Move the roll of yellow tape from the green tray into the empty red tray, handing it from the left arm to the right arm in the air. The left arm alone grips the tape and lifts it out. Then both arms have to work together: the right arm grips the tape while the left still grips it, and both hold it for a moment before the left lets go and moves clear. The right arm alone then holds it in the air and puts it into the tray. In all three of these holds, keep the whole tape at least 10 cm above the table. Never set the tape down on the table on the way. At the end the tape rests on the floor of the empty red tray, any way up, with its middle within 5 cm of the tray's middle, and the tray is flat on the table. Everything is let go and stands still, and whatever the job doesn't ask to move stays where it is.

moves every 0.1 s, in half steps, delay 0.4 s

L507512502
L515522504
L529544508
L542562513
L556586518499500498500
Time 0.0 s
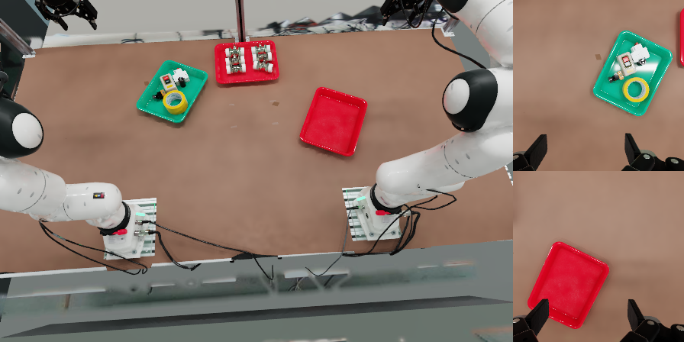C570 R617670450498600502600501507089e621607330 L351657433498600507600502505090e358607311

L563602517
L567618519
L570628520498498497500
L568634517498498497492
L565636516498500497492
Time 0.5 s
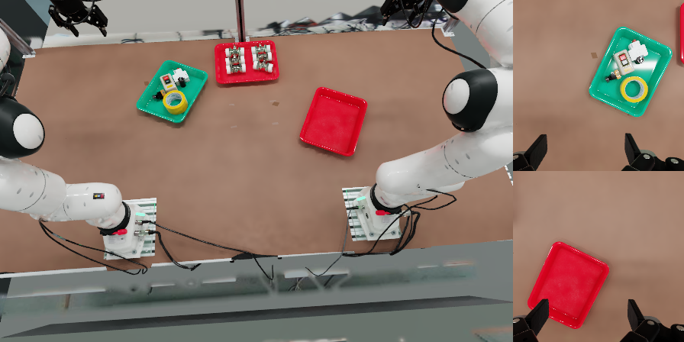C570 R617670450498600502600501507089e621607330 L356667435498600506600502503090e359607312

L559638515498500497485
L556640515498498497493
L552640513498498497486
L550642513498498497493
L544642512498498497486
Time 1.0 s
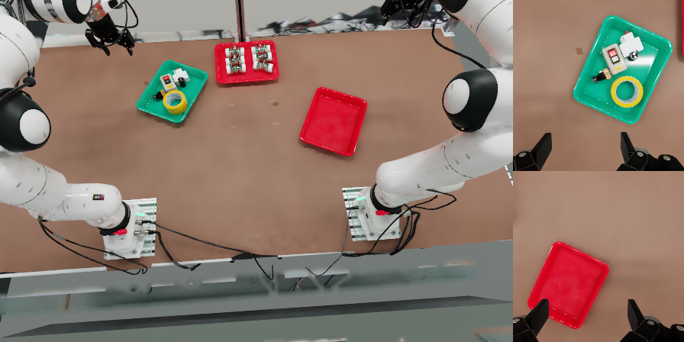C570 R617670450498600502600501507089e621607330 L367691438499600503600501502081e360609317

L538642511498498497493
L533638510500498497486
L527632510500498497492
L522618509502498499486
L518604507500498500492
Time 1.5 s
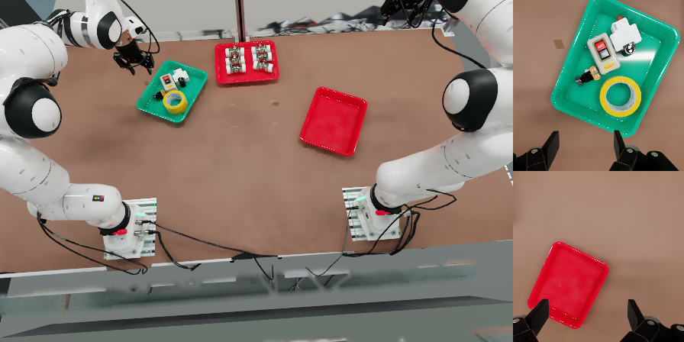C570 R617670450498600502600501507089e621607330 L376719440500600500600500501064e361612327

L513584508501498502490
L510570507
L506552508
L502540506
L501526504
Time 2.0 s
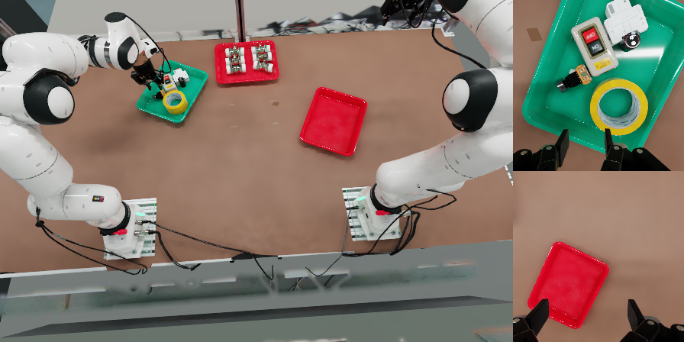C570 R617670450498600502600501507089e621607330 L380743440503600498600497501046e362618339

L499516506
L498508504
L498502504
hold
hold
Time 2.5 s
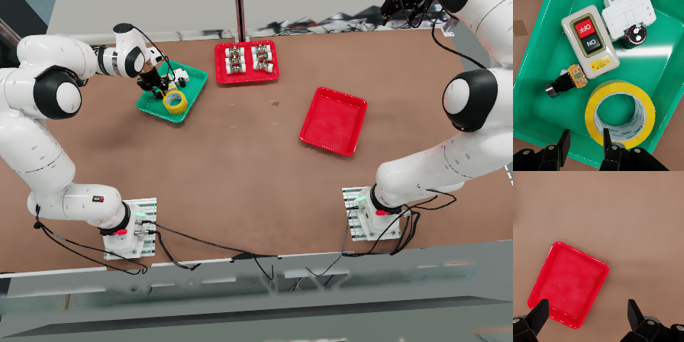C570 R617670450498600502600501507089e621607330 L381753441503600498600497501042e362622344

hold
hold
hold
hold
hold
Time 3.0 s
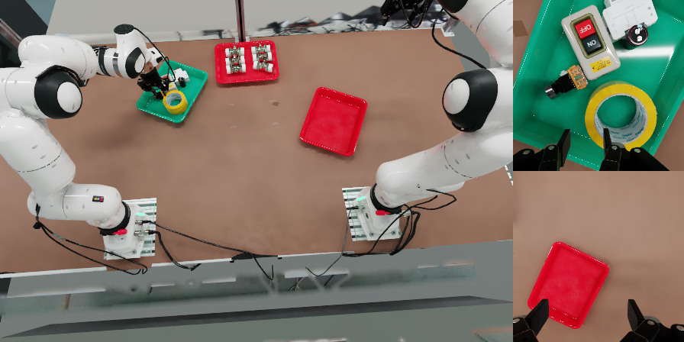C570 R617670450498600502600501507089e621607330 L381753441502600498600498501042e362622344

hold
hold
hold
hold
hold
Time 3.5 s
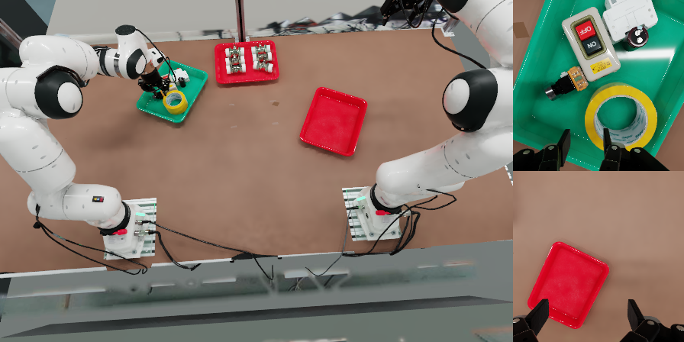C570 R617670450498600502600501507089e621607330 L381754441501600499600499501042e362622344

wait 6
L504520499
L510542500
L510566500
L510580503
L506586508
L503568510
L502558513
L502548513
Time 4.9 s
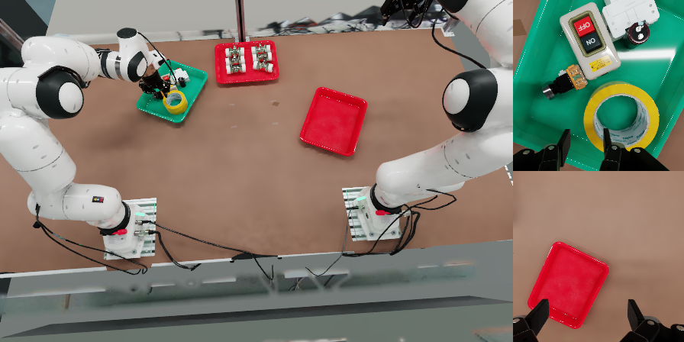C570 R617670450498600502600501507089e621607330 L381757440501600500600499501042e363623345

L504542515
L504540515
L504536515
L504534515
L505534516
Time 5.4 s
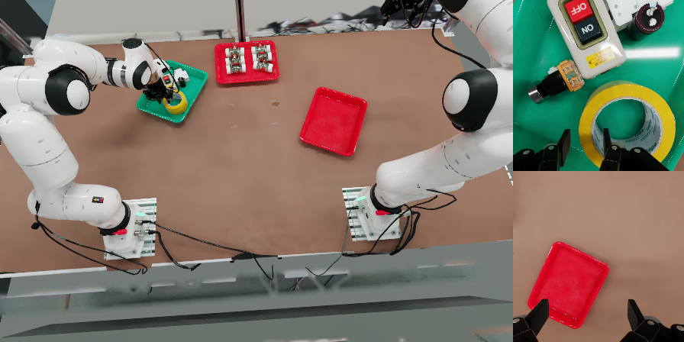C570 R617670450498600502600501507089e621607330 L382766439501600499600499501042e363626350

L503536518
L503534518
L503532518
L503528518
L504522519
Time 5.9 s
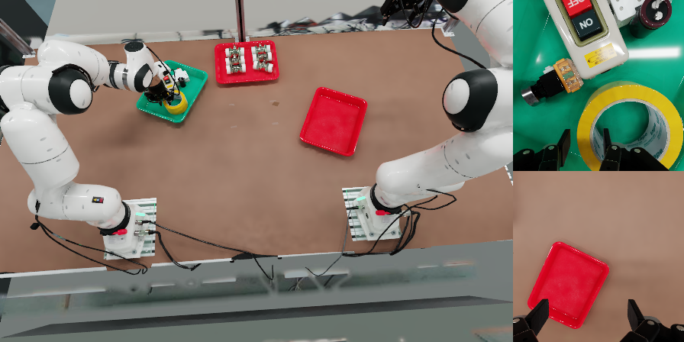C570 R617670450498600502600501507089e621607330 L382770439501600500600499501042e363628351

L504520519
L504518519
L504518519500498500460
L503518518499498498460
L502514513499500498460
